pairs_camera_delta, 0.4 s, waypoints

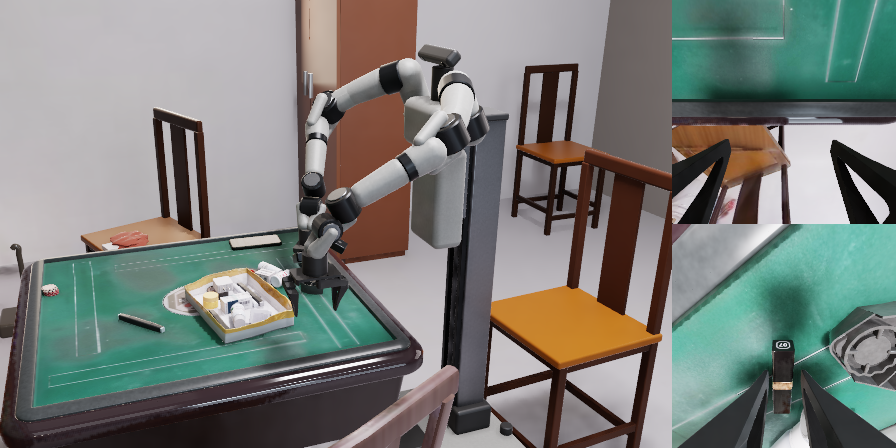R -77 138 2004, 0 94 34, -24 33 -91, 28. L -46 189 1558, 0 94 34, 94 -11 31, 89. Camera 840, 0 -94 -34

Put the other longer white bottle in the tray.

R: position x=-14 y=-32 z=-6 rotation rx=-1.5 ry=+2.7 rz=+1.9 grip=+1 | L: position x=+0 y=+0 z=+0 grip=+1
